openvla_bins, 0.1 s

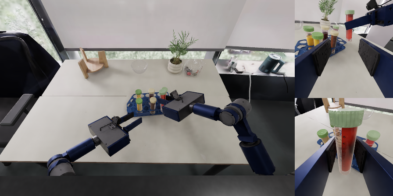R 73 5 665, -56 -17 81, 79 -42 45, 27. L -53 87 603, 73 -37 58, 69 37 -63, 47. Base. Head 0 50. Camera 663, -1 -65 -76

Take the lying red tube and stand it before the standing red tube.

134 122 138 132 133 129 63 128 128 128 128 128 128 142 128 128 128 128 128
